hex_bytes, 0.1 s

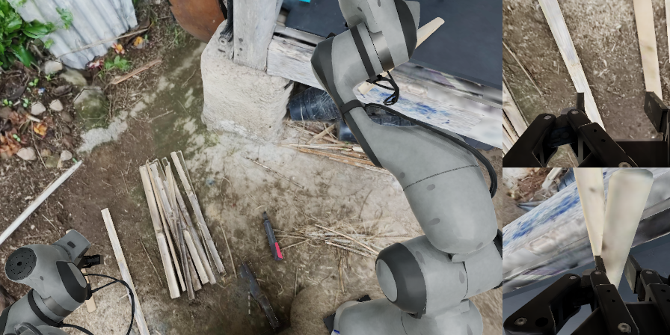R 327 701 618, 44 85 29, -55 0 83, 26. L -494 1109 176, -3 99 16, -99 0 -15, 60. Camera 1271, 0 91 41, 100 0 0

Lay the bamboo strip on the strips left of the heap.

8F878479B71F8026B7FF579F74773F81F80B8CE51E
